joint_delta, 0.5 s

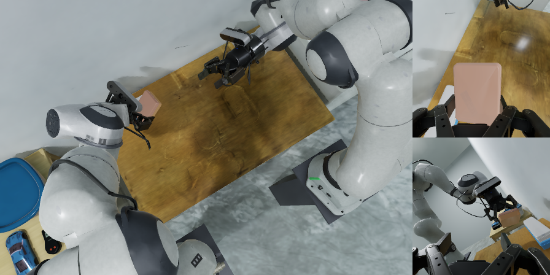R joints 9 33 -14 -123 83 72 -122, 459 -62 221, -16 98 11, 80 20 -57, 87. L joints 21 8 -27 -138 -50 140 110, 504 158 146, 7 -56 -82, -97 -24 8, 76. Camera 125 140 1103, 20 -12 -97, -51 -86 0

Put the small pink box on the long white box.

R501492500493500504500501 L409549573527856644300460
